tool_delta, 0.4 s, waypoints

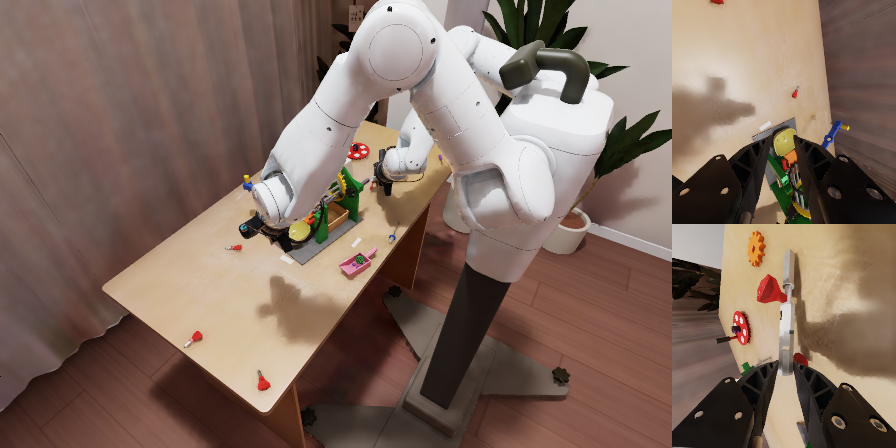R 130 796 1058, -23 72 66, 13 69 -71, 18. L -158 650 656, -27 83 48, -48 -55 68, 29. Camera 856, 0 69 72, 100 0 0

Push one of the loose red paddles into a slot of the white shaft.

R500503504500500500482 L500500500500500500499
